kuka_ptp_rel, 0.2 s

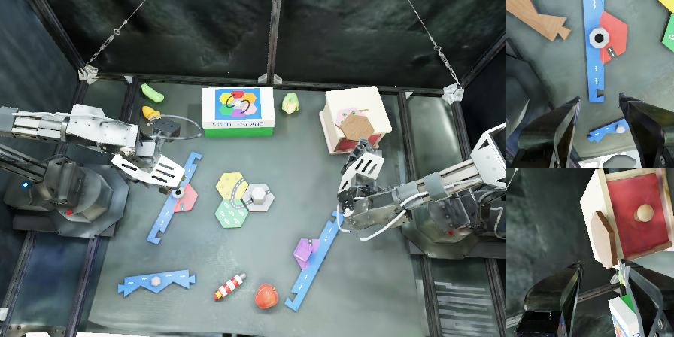R joints 13 5 43 -58 93 -119, 136 -230 153, 92 -22 -32, -28 19 -94, 37. L joints 2 -24 39 -1 74 -71, 0 249 151, 0 0 -100, -31 -95 0, 39. Camera -271 19 890, 41 1 -91, 5 -100 1

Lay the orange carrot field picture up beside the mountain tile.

R: PTP_REL {A1 0.64, A2 1.42, A3 0.96, A4 -1.02, A5 0.08, A6 0.96}
R: GRIP(37.4)
L: GRIP(40.2)
